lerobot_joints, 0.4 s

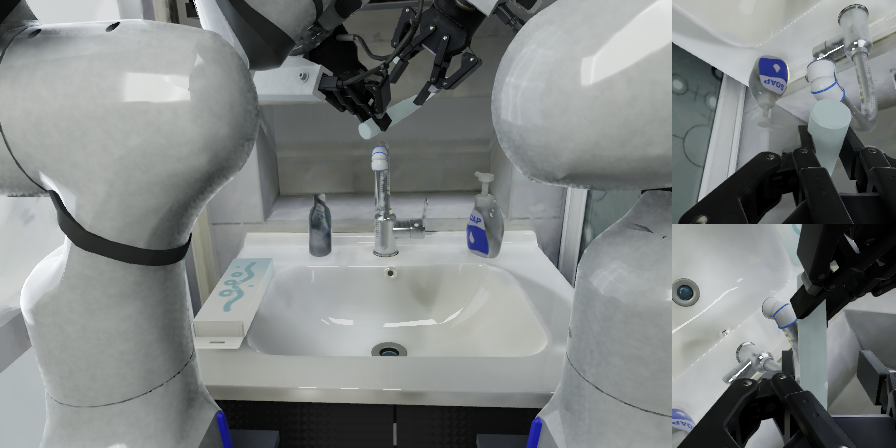R joints 14 -25 -8 -146 39 132 13, 450 -50 322, 20 55 -81, 45 69 57, 53. L joints -4 -29 -23 -159 -75 158 78, 430 -2 277, 48 -46 -75, 67 74 -3, 26. Camera -305 -6 375, 94 9 -34, 8 -100 -5
{"right_j1.pos": 14.1, "right_j2.pos": -24.6, "right_j3.pos": -7.5, "right_j4.pos": -145.9, "right_j5.pos": 38.9, "right_j6.pos": 131.5, "right_j7.pos": 12.9, "right_grip.pos": 60, "left_j1.pos": -3.8, "left_j2.pos": -29.4, "left_j3.pos": -23.2, "left_j4.pos": -159.0, "left_j5.pos": -75.3, "left_j6.pos": 157.5, "left_j7.pos": 78.0, "left_grip.pos": 30}

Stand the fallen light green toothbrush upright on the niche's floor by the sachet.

{"right_j1.pos": 14.0, "right_j2.pos": -24.2, "right_j3.pos": -7.6, "right_j4.pos": -145.6, "right_j5.pos": 38.8, "right_j6.pos": 131.3, "right_j7.pos": 12.6, "right_grip.pos": 59, "left_j1.pos": -3.8, "left_j2.pos": -29.4, "left_j3.pos": -23.2, "left_j4.pos": -159.0, "left_j5.pos": -75.4, "left_j6.pos": 157.6, "left_j7.pos": 78.0, "left_grip.pos": 0}
